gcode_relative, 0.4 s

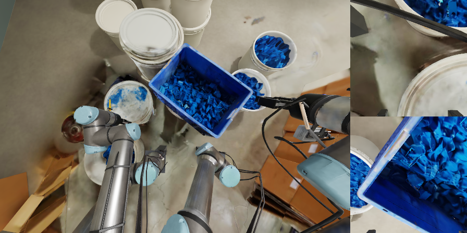R 379 -289 927, 47 1 -88, 1 100 2, 87. L 298 432 620, 0 0 -100, 29 96 0, 66. Camera 248 74 1308, 13 1 -99, 2 -100 -1

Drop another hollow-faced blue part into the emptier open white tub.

T2 G91 G1 X57.2 Y-90.9 Z47.3 A0.0 B0.1 C0.6 S66.2
